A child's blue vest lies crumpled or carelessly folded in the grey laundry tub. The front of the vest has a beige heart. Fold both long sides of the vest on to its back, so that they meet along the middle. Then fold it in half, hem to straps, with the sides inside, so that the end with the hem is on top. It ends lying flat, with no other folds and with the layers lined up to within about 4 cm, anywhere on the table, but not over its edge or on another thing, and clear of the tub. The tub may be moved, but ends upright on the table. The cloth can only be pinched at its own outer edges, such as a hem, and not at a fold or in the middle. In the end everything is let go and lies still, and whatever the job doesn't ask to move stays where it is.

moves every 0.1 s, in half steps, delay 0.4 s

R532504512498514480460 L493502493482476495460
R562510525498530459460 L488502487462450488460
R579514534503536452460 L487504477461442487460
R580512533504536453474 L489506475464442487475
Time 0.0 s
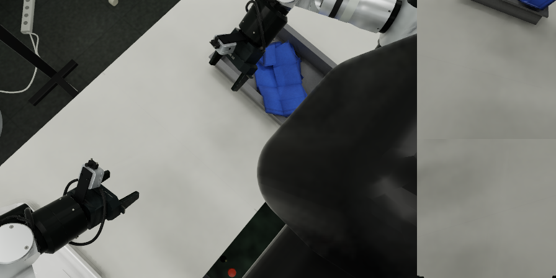C576 R507667335445566448443516581089e598617337 L445670263554565553582473449089e449616179

R586512533504540453487 L490514458462442491488
R590512535507544454500 L490518447462442497500
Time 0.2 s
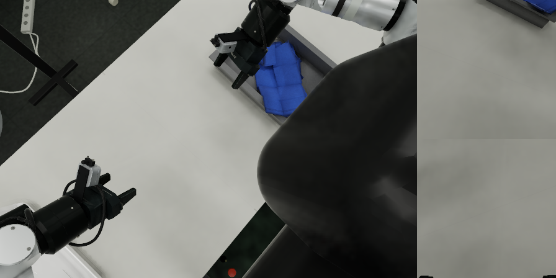C576 R511668336448570451452523584067e600615337 L444670263550568554587466463066e448614177

R594514536510548454500 L494530422461444505500
R599514538512552454500 L498536402461446511500
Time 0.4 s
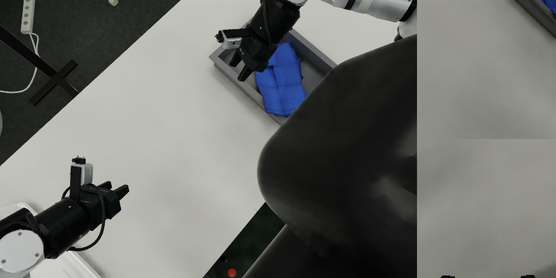C576 R518669339455579458469530590040e604609339 L443670261541573554590457489039e448610173

R601514538517556456500 L506544384458452516500
R601512538518558457500 L511546380455458519500
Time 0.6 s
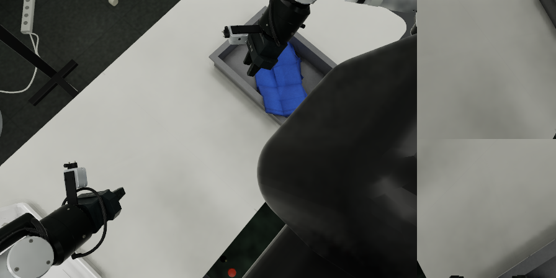C576 R527670343463586466489533594032e608603339 L441672257532580551588455516032e448605168

R600512537522556462500 L518546379455466522500
R597512536525556465500 L519546378455472524500
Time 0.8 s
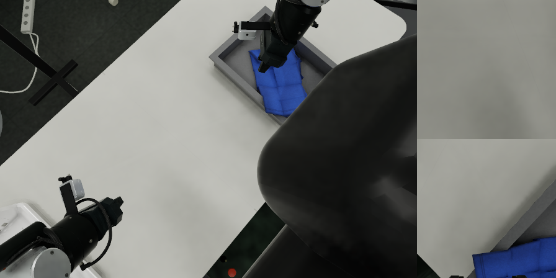C576 R536672346472593475513530595032e611597340 L440675249519587545582461541032e448599163

R559508517514530480500 L517528429474486513500
R520502504502504493500 L514510482493498501500
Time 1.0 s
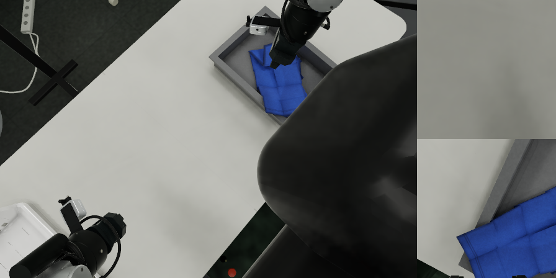C576 R546673351483597485538520590032e614590339 L440679237505594533575474561032e449593160

hold
hold
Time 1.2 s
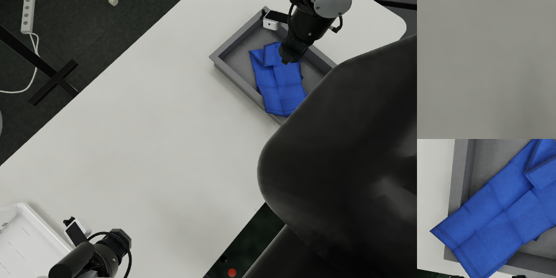C576 R556675355494600496559506580032e615585339 L441684224493598517568492573032e450591158

hold
hold
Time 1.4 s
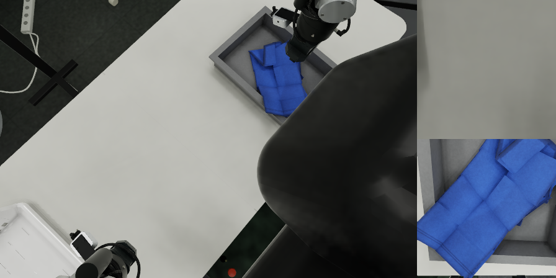C576 R561675356500600500565500576032e616583339 L443686218489599509565500576032e451592157

R495532464491474516500
R490566429481448533500
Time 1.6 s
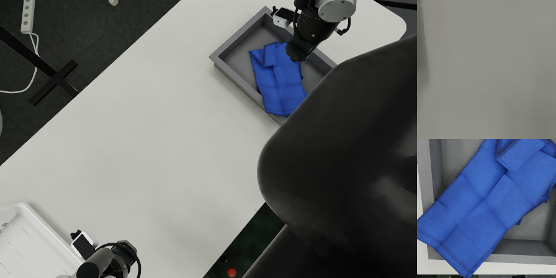C576 R561675356500600500565500576032e616583339 L443686218489599509565500576032e451592157

R501580411481442536500
R499582409484444539500
R496582409488446540500
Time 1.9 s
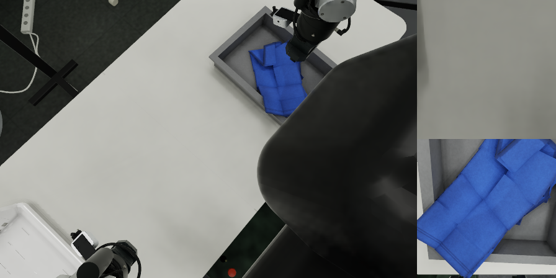C576 R560676355497600499562503579032e616584338 L443686218489599509565500576032e451592157

R495578413489450542500
R497548443491472526500
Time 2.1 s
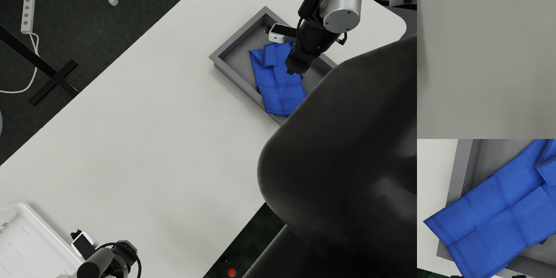C576 R558683347485598491541515590032e619585337 L443686218489599509565500576032e451592157

R500520479497496508500
R499504499
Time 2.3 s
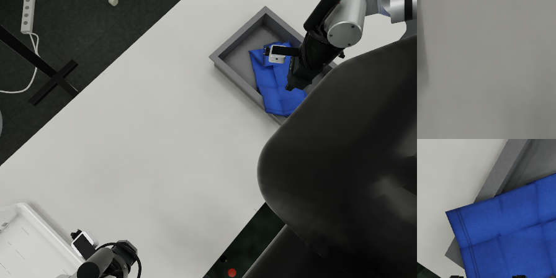C576 R557691338473595481517523596032e622591334 L443686218489599509565500576032e451592157

hold
hold
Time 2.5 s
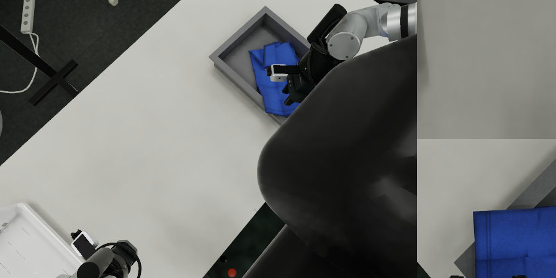C576 R557698331465590473497528596032e624598331 L443686218489599509565500576032e451592157

hold
R491526490500502503500
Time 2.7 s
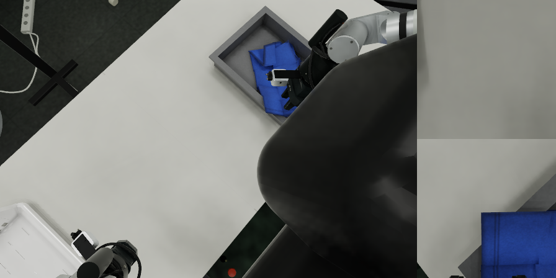C576 R557699329463589472496528596032e625600330 L443686218489599509565500576032e451592157

R483552481498504504500
R479556476498504504500
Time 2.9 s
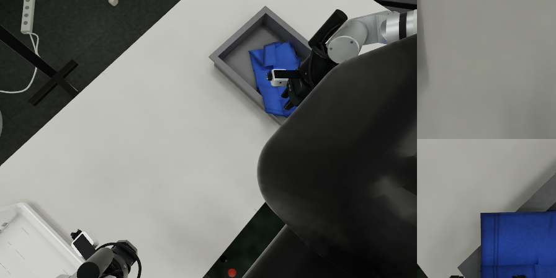C576 R557699329463589473496528596032e625600330 L443686218489599509565500576032e451592157

R477548480500504503500
R485526489500502503468
R492508497500502503468
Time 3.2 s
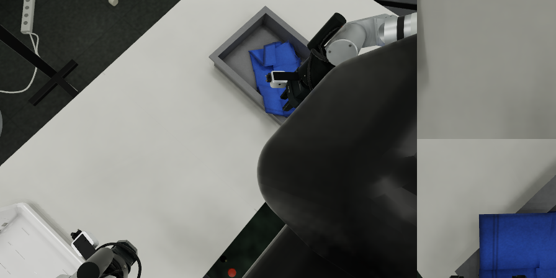C576 R556703328463589473497528596032e625603329 L443686218489599509565500576032e451592157

R497500503500502500482
R500500503500500500490
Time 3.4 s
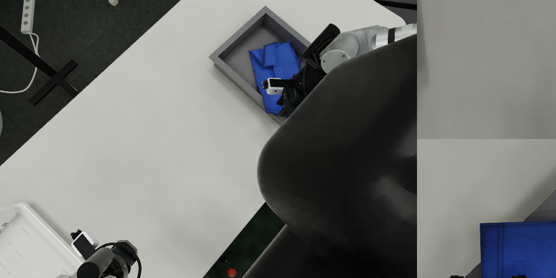C576 R554708326461588473498528596032e624609327 L443686218489599509565500576032e451592157

R500500503500500500490
R499500501500500500490
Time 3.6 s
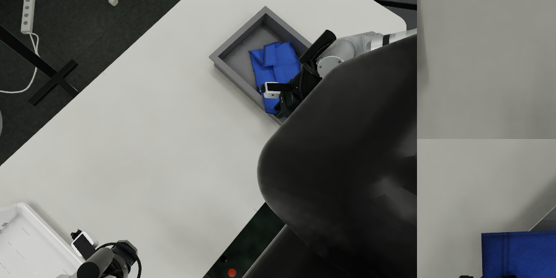C576 R553711325460588473498528596015e623611327 L443686218489599509565500576032e451592157

hold
hold
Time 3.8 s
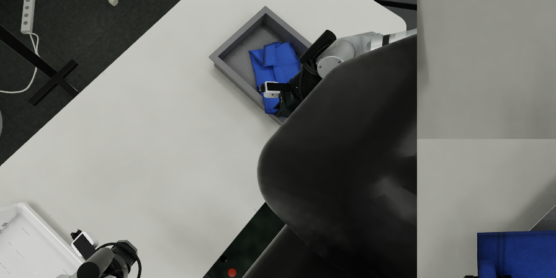C576 R553711325460588473498528596012e623611327 L443686218489599509565500576032e451592157

hold
hold
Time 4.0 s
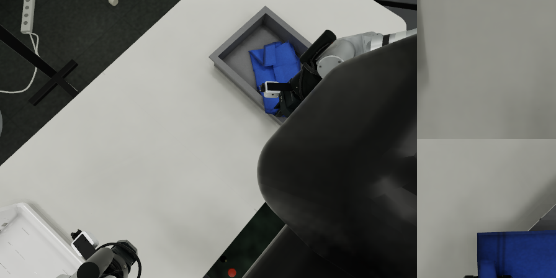C576 R553711325460588473498528596012e623611327 L443686218489599509565500576032e451592157

R486478496506502489490
R469452498515506481490
R448426496524502476490
R459438499522502480490
R442418498520508490490
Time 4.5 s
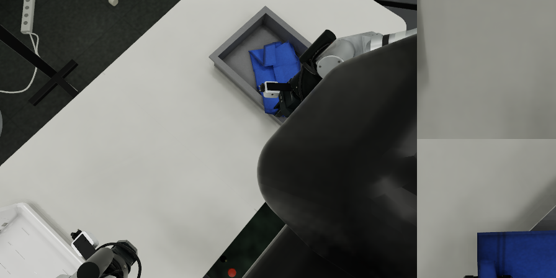C576 R552710325462589474500528596012e622611327 L443686218489599509565500576032e451592157

R432394496519514488490
R415376493513514502490
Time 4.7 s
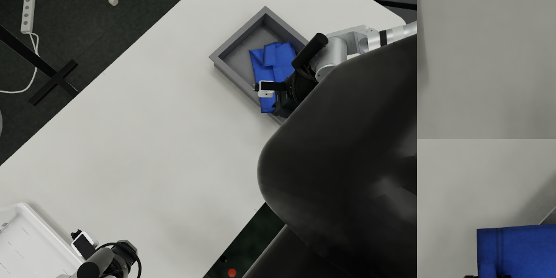C576 R549705325470593481506522597012e620608330 L443686218489599509565500576032e451592157

R415374493506516513490
R424374493500518518490
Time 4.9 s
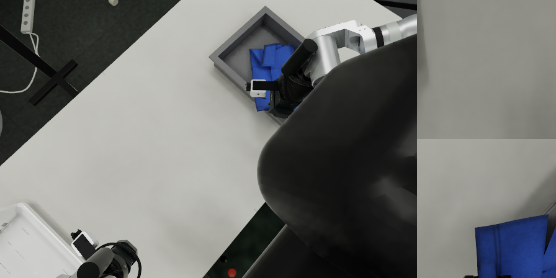C576 R545698325477597489510513599012e617608333 L443686218489599509565500576032e451592157

R424374493499518523490
R428374498499518523490
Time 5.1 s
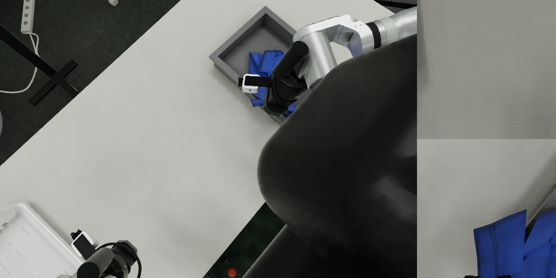C576 R539687324480598496516507598012e613608335 L443686218489599509565500576032e451592157

R427374496497516524490
R422376494497518524490
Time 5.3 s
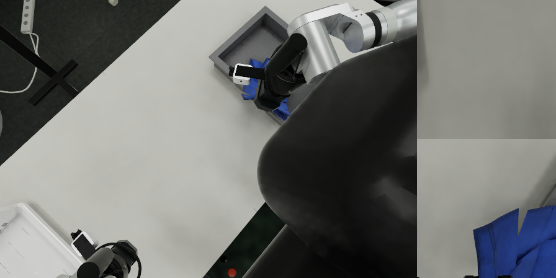C576 R531674323475597499523507597012e609607337 L443686218489599509565500576032e451592157

R420378494496520522490
R408384491497520524490
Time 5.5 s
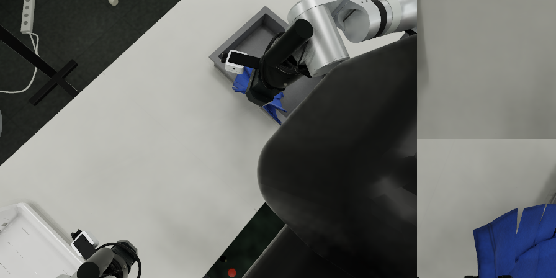C576 R524661323468595500530510595012e605606340 L443686218489599509565500576032e451592157

R400388490500524524490
R393398486502526523490
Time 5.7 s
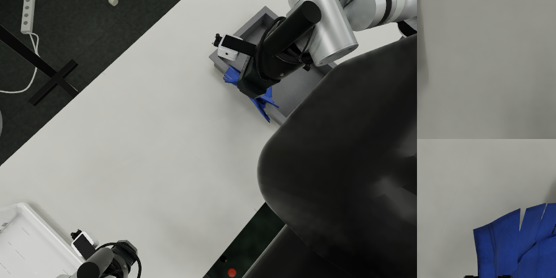C576 R516649322461592501536514592012e600604342 L443686218489599509565500576032e451592157

R386404484503526524490e384450502
R385408482501526526490e390438494
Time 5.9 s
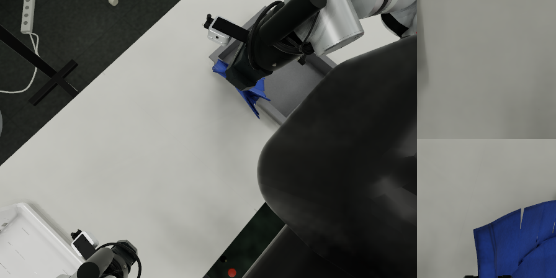C576 R508637322455589503543518589012e592603344 L443686218489599509565500576032e451592157

R385406488501528526490
R387414485500526524490
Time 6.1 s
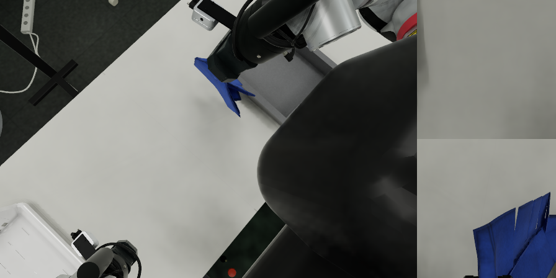C576 R498627322449586509551522583012e580601345 L443686218489599509565500576032e451592157

R388420480500524524490e408444467
R393438480499520520490e421444463
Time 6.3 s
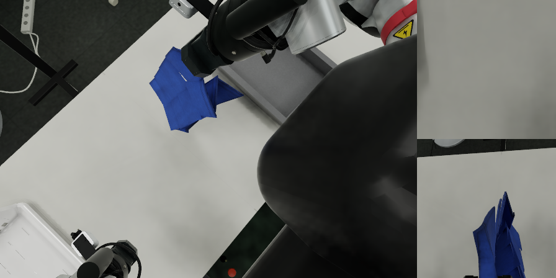C576 R487618320443581515557526577012e568597345 L443686218489599509565500576032e451592157

R397448485502518517490
R402470486501516513490
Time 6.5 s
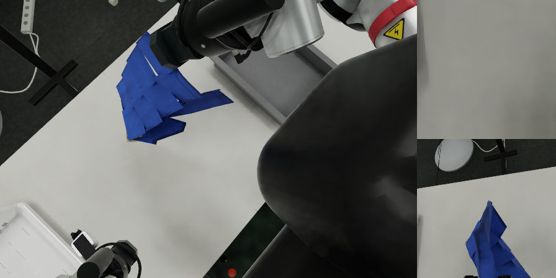C576 R475609320438576522563532571012e558591343 L443686218489599509565500576032e451592157

R405484484498512510490
R407490484498512507490
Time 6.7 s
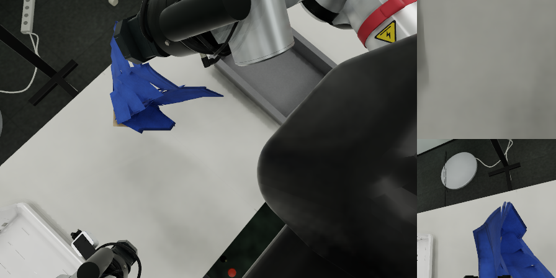C576 R464601319435571527567537564011e549587339 L443686218489599509565500576032e451592157

R407490484500512508490e441474437
R406490482500512508490e443474430
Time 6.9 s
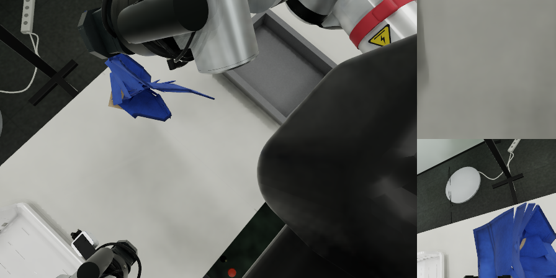C576 R454597318433567532569541560011e541583334 L443686218489599509565500576032e451592157

R407490486500514508490
R445494487500508506490
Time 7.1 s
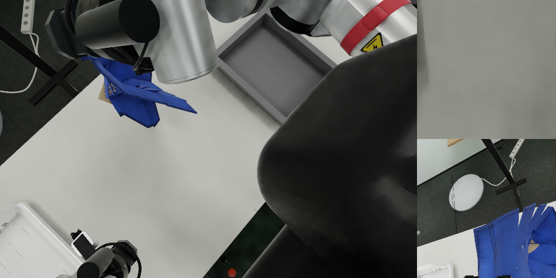C576 R444596317432565535571544556011e534582329 L443686218489599509565500576032e451592157

R485498489
hold
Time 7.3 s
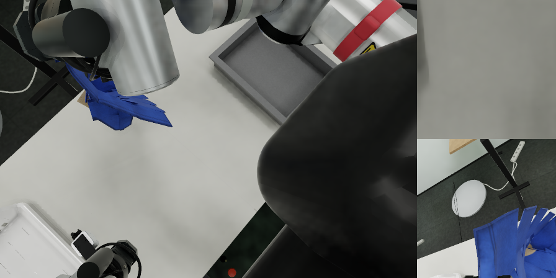C576 R434595316432563538572546552011e529579323 L443686218489599509565500576032e451592157

hold
hold
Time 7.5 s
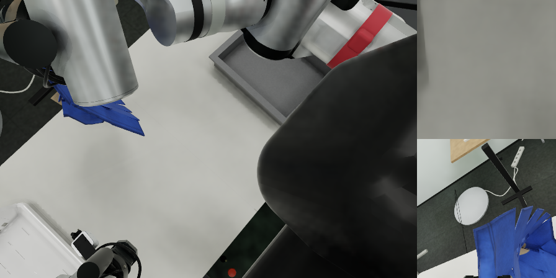C576 R426594315432561541573548549011e524578316 L443686218489599509565500576032e451592157

hold
hold
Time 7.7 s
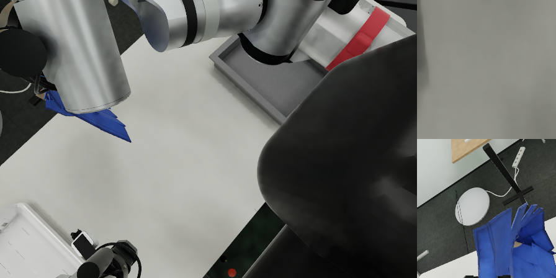C576 R425594315432561541573548548011e523577315 L443686218489599509565500576032e451592157

hold
hold
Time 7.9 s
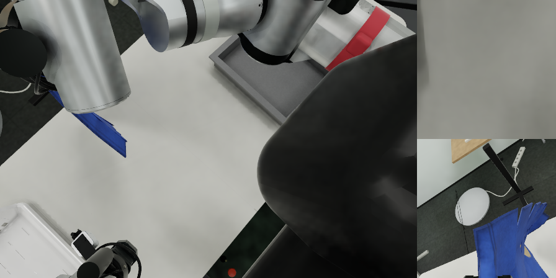C576 R425594315432561541573548548011e523577315 L443686218489599509565500576032e451592157

hold
hold
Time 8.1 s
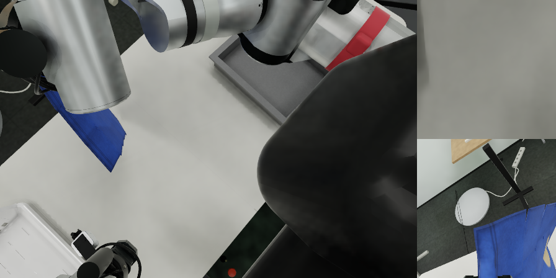C576 R425594315432561541573548548011e523577315 L443686218489599509565500576032e451592157

hold
hold
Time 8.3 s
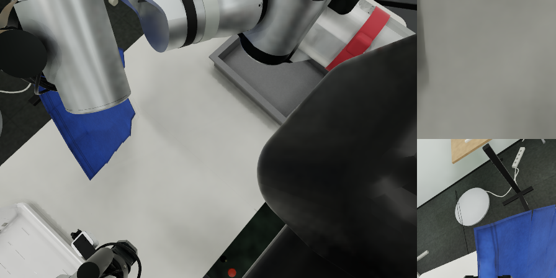C576 R425594315432561541573548548011e523577315 L443686218489599509565500576032e451592157

hold
hold
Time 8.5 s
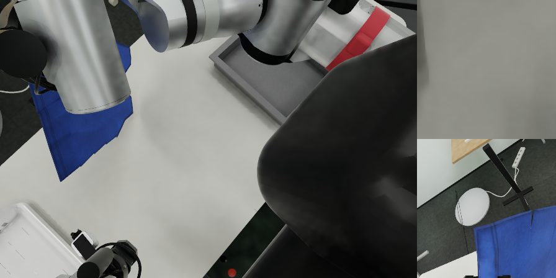C576 R425594315432561541573548548011e523577315 L443686218489599509565500576032e451592157

hold
hold
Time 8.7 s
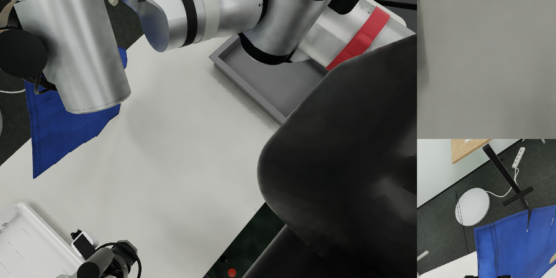C576 R425594315432561541573548548011e523577315 L443686218489599509565500576032e451592157

hold
hold
